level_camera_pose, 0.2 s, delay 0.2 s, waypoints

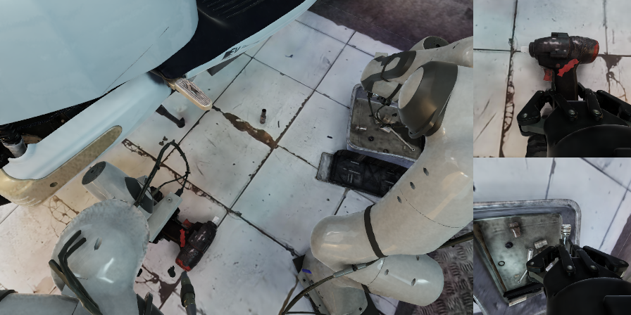R 537 885 639, 8 96 26, 34 -27 90, 15. L -202 925 154, 37 90 -23, -53 0 -85, 56. Camera 963, 0 92 40, 100 0 0
R634721410508596526534473590015 L449731289537590477447500415056

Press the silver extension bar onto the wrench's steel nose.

R634718408510596526534473590000 L449731289536591477445500416016
